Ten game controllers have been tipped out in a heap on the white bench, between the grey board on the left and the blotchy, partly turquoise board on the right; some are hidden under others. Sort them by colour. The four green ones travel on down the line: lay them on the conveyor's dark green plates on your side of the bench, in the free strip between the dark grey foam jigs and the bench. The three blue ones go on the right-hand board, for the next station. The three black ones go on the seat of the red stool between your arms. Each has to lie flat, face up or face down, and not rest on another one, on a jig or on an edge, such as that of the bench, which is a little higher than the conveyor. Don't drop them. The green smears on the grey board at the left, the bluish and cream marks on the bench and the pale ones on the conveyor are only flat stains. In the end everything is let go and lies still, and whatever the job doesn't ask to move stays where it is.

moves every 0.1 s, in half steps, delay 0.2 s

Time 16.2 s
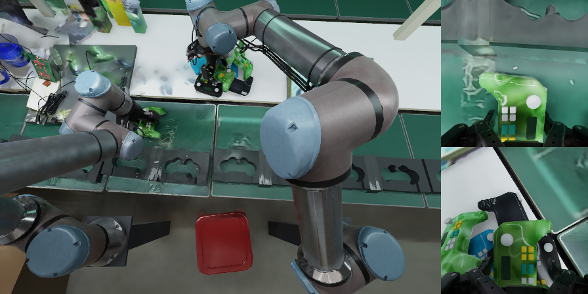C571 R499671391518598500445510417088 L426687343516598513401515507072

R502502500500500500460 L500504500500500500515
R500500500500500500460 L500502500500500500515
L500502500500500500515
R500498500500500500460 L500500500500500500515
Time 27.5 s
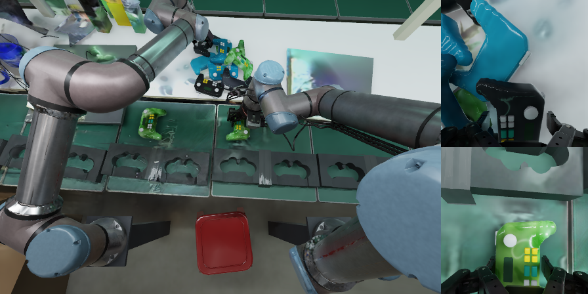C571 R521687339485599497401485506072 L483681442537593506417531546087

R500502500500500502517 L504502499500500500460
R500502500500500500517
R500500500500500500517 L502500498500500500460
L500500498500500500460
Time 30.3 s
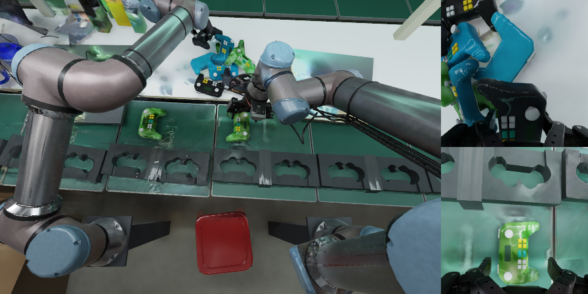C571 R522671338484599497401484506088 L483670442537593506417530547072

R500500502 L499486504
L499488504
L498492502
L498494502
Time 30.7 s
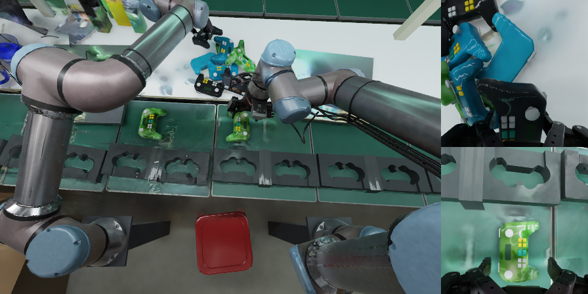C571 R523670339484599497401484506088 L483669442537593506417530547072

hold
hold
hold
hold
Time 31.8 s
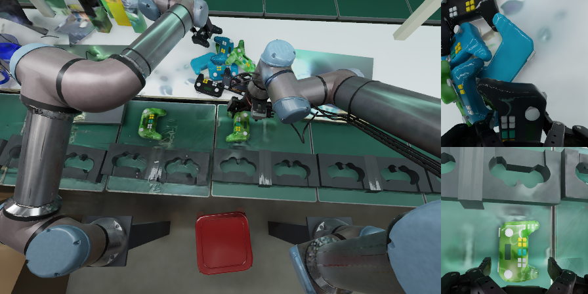C571 R522671339484599498401484506088 L483668442537593506417530547072

hold
L501492496
L498472482500502500490
L495442460500506502490
L489406429500508502490
L482372395501512504490
L469346359503516504490
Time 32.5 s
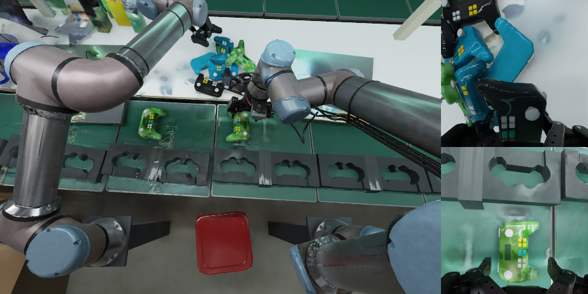C571 R522671339484599497401484506088 L483665440537593506417530547072

L456328322503518506490
L462364352503514504490
L450364325503516504490
L437368297503518504490
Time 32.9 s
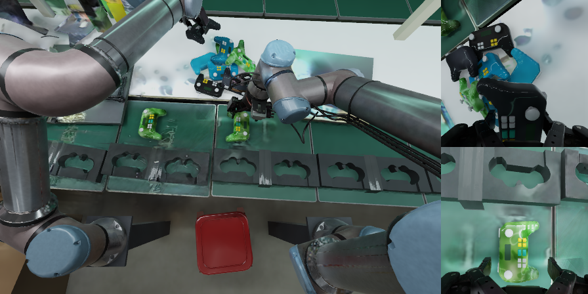C571 R522671339484599497401484506088 L480650428536593505419529551072

L446398334501514504490
L431398299501516504490
L415406273501518506490
L431430315501514504490
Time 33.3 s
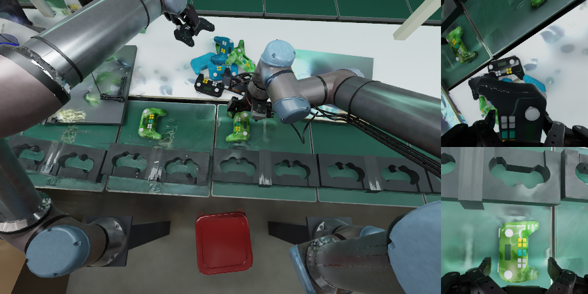C571 R522671339484599497401484506088 L473631404535594503423527558072

L415438289503516504490
L405456273503518504490
L392470252503520506490
L413482302503516504490
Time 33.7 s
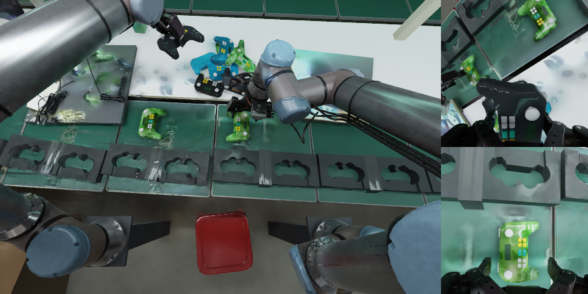C571 R522671339484599497401484506088 L464621380534594502426525563072

L411498304501516504490
L415512318501514504490
L418522325501514504490
L425526347501512504490
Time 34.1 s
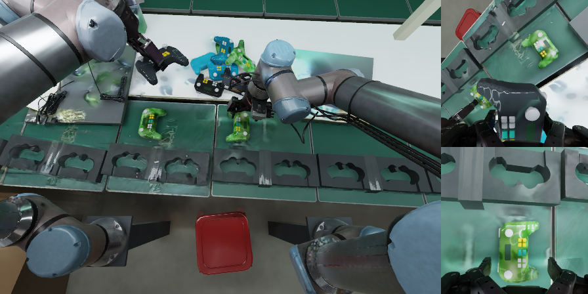C571 R522671339484599497401484506088 L452618354532595501431523568072

L442524383500510502490
L461518422500506502490
L478512457
L489508477
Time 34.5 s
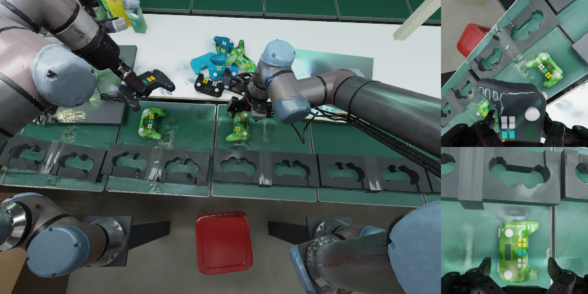C571 R522671339484599497401484506088 L444620335531595499434522572072

L494506489
L499504494
hold
hold
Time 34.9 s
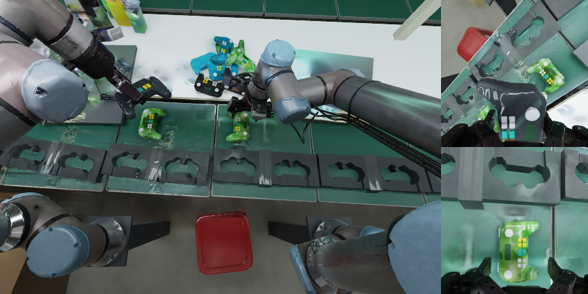C571 R522670339484599497401484506088 L441621331531595499435522572072

hold
L508504501
L530516496500502500490
L565536489500506502490
L608560476503510504490
L650584458503516504490
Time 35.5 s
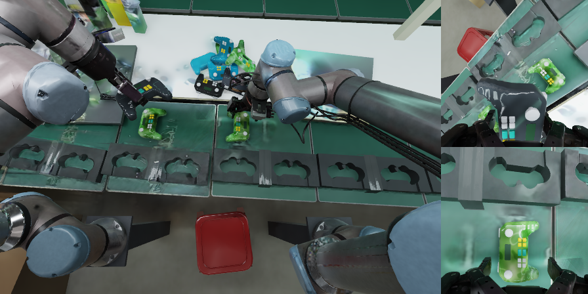C571 R522670339484599497401484506088 L443622331531595499435522573072

L687604433505518505490
L715622403505522505490
L670598415504518503490
L679606387504520501490
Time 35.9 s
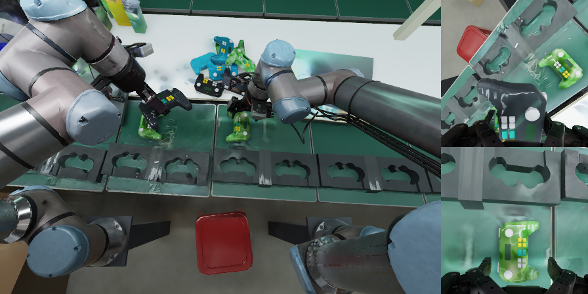C571 R522670339484599497401484506088 L459631326529596498439520576072

L683612359504520501490
L646590382504516501490
L654600350504518499490
L650606323506520499490
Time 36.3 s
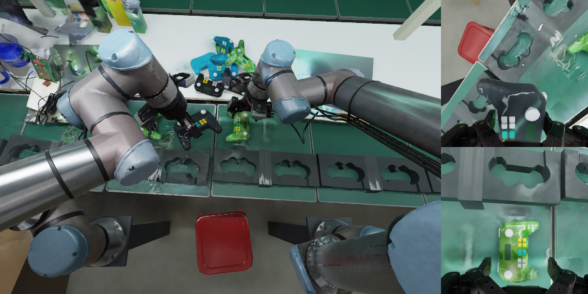C571 R522670339484599498401484506088 L481644313528596498445518582072

L616586353504516497490
L614592325504518497490
L602592311503518496490
L593596292503520496490
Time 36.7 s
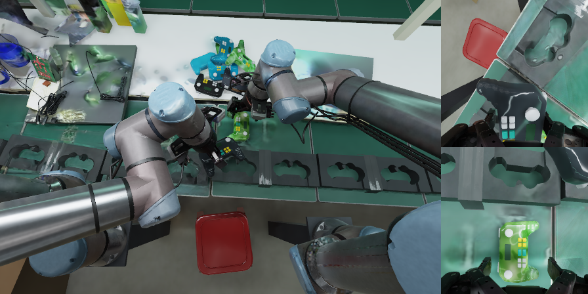C571 R522670339484599498401484506088 L497654297528596498451516586072

L579592288503520494490
L560582302503518494490
L540566333501514494490
L526548376501510496490
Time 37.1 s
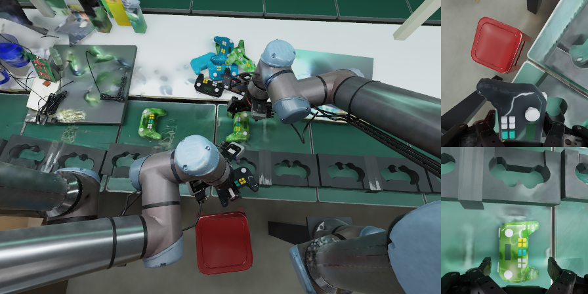C571 R522670339484599498401484506088 L510667272529596497459516590072

L513532420500506498490
L508518455
L503510477
L503504490
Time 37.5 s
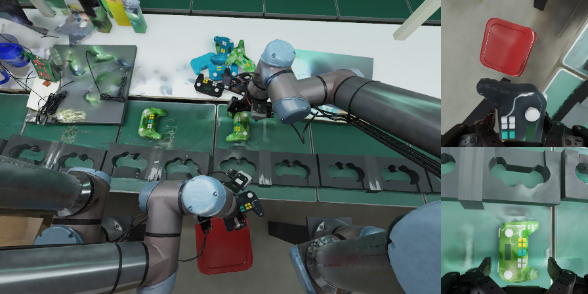C571 R522670339484599498401484506088 L514673256531595496463516592072

L501502496
hold
hold
L504506497
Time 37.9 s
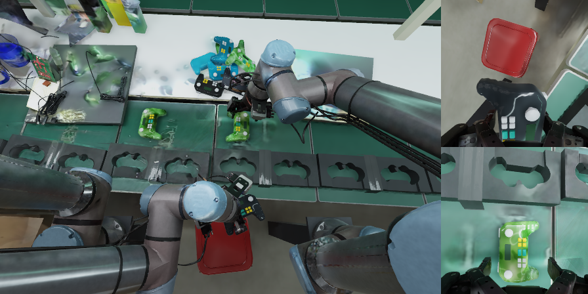C571 R522670339484599498401484506088 L515674253531595495464516592072

L514520486500502498490
L528544470502504498490
L543574448502508498490
L555606426502510498490
L560636403502512498490
L557662385502512498490
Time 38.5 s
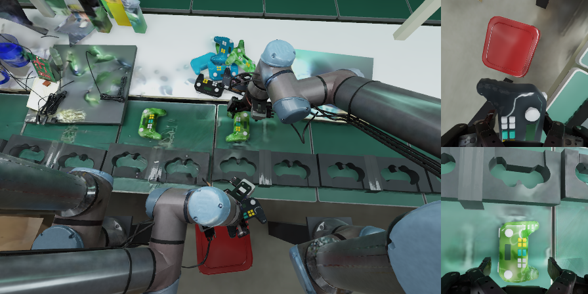C571 R522670339484599498401484506088 L518679250532595495466516592072

L549684370502514498490
L534702360501516496490
L513714357501516496490
L489718360501516496490
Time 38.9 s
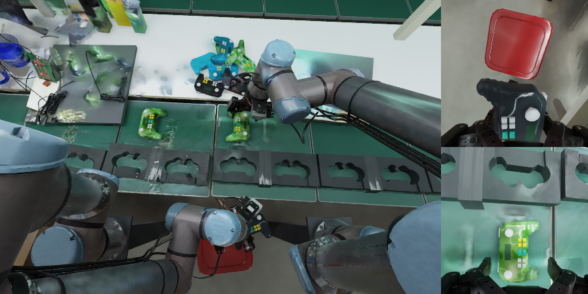C571 R522670339484599498401484506088 L525697237532595494471516594072

L468716367501516496490
L448706382501516496490
L436690398501516496490
L428668417501514496490
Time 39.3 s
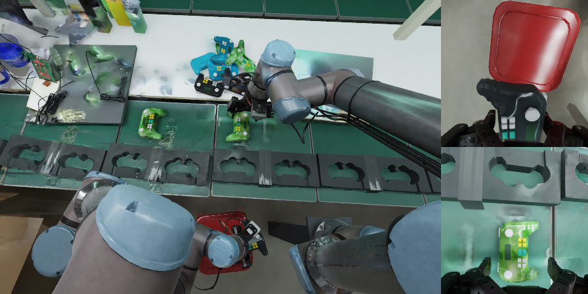C571 R522670339484599498401484506088 L525723220533594493477515596072

L427644435499512496490
L435614452499510496490
L449582468500508498490
L467552480
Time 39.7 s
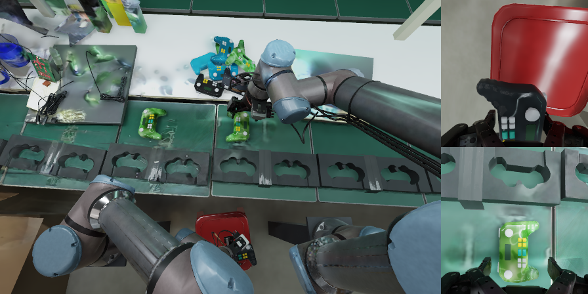C571 R522670339484599498401484506088 L517744208534594491483515597072

L481528490
L491514495
L496506499
hold
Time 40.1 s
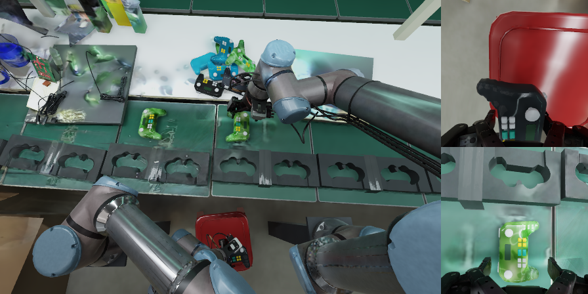C571 R522671339484599497401484506088 L512752206534593490486515598072

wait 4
R501498506
R498496518500494500500
R497490539502484502500
R495486565502474502500
